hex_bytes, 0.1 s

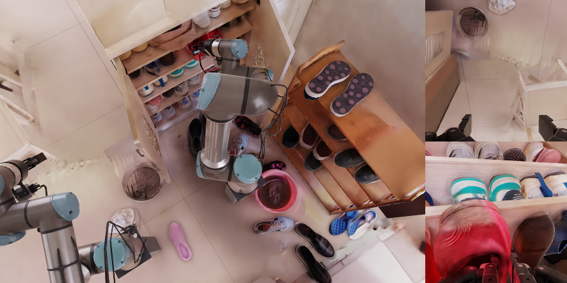R -96 1250 871, -68 59 44, -68 -30 -67, 17. L -620 993 233, -24 88 40, -86 0 -51, 87. Camera 1979, 0 95 30, 100 0 0

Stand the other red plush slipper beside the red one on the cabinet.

8087FB809800800800FFD80080080080080080001C
